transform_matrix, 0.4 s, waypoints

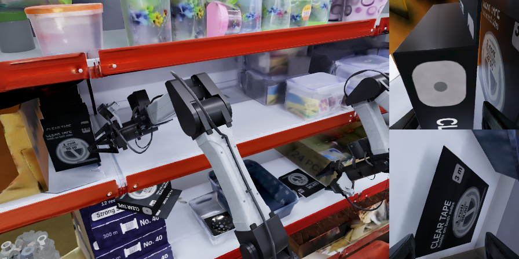R 302 -223 79, 62 44 -65, 53 37 76, 60. L 493 555 370, 5 98 -17, 99 -7 -10, 49. Camera -257 573 758, 81 -37 -45, -43 -90 -4
right matrix: -0.574 0.531 0.624 0.302 0.819 0.368 0.440 -0.223 0.004 0.763 -0.646 0.079; gripper: 0.060
left matrix: 0.109 0.993 0.055 0.493 0.167 -0.073 0.983 0.555 0.980 -0.098 -0.174 0.370; gripper: 0.049

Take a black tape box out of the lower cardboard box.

right matrix: -0.568 0.542 0.620 0.312 0.823 0.364 0.436 -0.212 0.011 0.758 -0.652 0.052
left matrix: 0.093 0.991 0.095 0.491 0.165 -0.110 0.980 0.539 0.982 -0.076 -0.174 0.380; gripper: 0.050
